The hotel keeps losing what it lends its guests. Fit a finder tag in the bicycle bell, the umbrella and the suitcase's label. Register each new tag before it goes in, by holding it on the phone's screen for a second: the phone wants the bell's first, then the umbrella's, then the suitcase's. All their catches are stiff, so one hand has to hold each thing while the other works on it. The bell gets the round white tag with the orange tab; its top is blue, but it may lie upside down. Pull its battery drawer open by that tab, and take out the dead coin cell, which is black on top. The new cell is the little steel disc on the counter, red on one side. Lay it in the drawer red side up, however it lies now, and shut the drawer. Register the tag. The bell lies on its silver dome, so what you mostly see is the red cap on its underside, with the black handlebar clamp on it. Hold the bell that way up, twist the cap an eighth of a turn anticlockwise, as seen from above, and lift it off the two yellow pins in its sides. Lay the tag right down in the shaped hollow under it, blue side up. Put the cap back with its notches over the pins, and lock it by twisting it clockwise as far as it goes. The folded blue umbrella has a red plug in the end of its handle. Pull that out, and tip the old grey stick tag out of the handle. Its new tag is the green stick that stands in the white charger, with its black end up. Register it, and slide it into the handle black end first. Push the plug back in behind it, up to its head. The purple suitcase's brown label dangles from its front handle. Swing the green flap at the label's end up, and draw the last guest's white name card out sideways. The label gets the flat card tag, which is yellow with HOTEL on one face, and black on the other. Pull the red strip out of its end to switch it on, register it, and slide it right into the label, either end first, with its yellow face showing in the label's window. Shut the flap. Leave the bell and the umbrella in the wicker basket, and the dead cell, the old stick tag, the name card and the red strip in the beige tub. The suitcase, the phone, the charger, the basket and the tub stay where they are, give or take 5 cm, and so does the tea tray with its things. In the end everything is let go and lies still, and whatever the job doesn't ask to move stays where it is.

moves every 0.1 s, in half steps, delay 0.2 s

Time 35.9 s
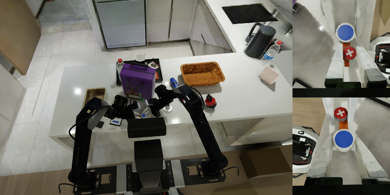C557 R490746375422558475470500595036 L483741372567571520530498405021

L504488510
L502490509
L501494507
L500496506
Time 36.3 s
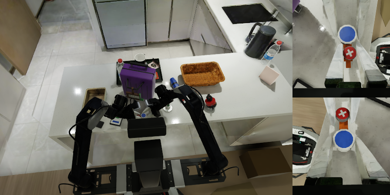C557 R490746375422558475470500595036 L483740373568571521531499405021

L500498503
hold
hold
hold
